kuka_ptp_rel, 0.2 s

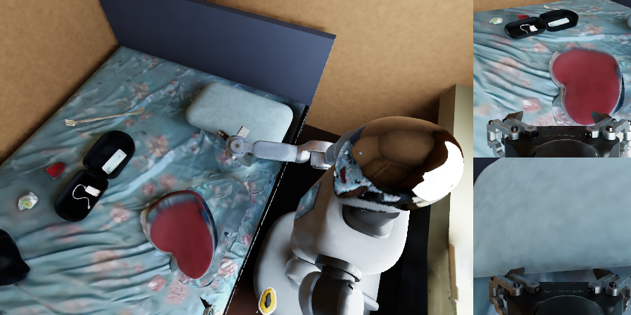R joints -45 67 11 83 86 28 71, 547 -411 61, 43 -51 -74, -87 -1 -50, 103. L joints 100 -61 -75 -121 -15 36 57, 337 369 240, 68 -37 -64, -48 -88 0, 103. Camera 182 307 1266, 20 -45 -87, -92 -40 0

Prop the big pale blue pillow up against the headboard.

R: PTP_REL {A1 0.93, A2 2.02, A3 3.32, A4 -5.30, A5 -6.64, A6 0.01, A7 -1.63}
R: GRIP(103.0)
